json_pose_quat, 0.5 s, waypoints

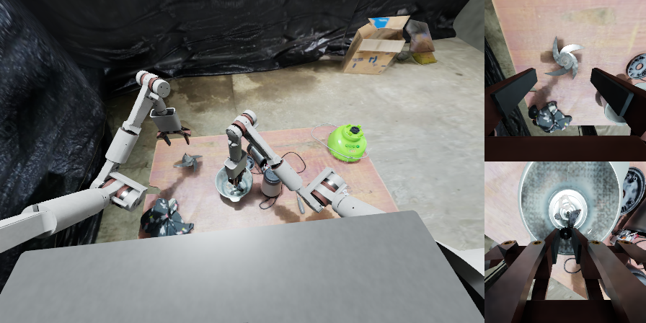R 414 -13 136, -1 0 -100, 71 -70 -1, 18. L 606 241 190, 0 1 -100, -1 -100 -1, 77. Base. Head -6 59. Camera 116 -7 804, 51 -5 -86, -10 -100 0
{"right": {"position": [0.414, -0.013, 0.136], "rotation": [0.001, -0.923, -0.385, 0.005], "gripper": 0.018}, "left": {"position": [0.606, 0.241, 0.190], "rotation": [0.004, -1.000, 0.003, 0.002], "gripper": 0.077}, "base": [0.000, 0.000, 0.000], "head": [-0.098, 1.027]}

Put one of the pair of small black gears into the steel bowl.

{"right": {"position": [0.417, -0.003, 0.102], "rotation": [0.004, -0.922, -0.388, 0.004], "gripper": 0.000}, "left": {"position": [0.606, 0.241, 0.191], "rotation": [0.000, -1.000, -0.001, 0.005], "gripper": 0.078}, "base": [0.000, 0.000, 0.001], "head": [-0.097, 1.026]}
